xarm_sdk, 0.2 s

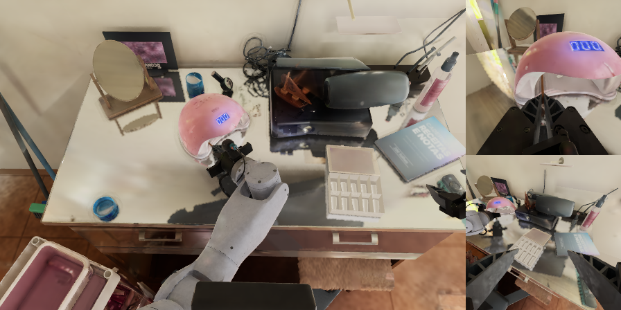R 355 -394 229, 74 30 -59, 39 -92 2, 82. L 564 107 19, 70 57 -42, 63 -77 0, 3. Camera 13 5 860, 53 5 -84, 3 -100 -4
right.set_servo_cartesian([355.2, -394.4, 228.7, 177.9, -53.5, 24.9])
right.set_gripper_position(846)
left.set_servo_cartesian([564.1, 106.5, 18.9, 179.9, -64.9, 39.4])
left.set_gripper_position(29)

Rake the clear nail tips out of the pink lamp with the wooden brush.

left.set_servo_cartesian([572.6, 111.5, 20.0, 179.5, -64.1, 40.3])
left.set_gripper_position(0)
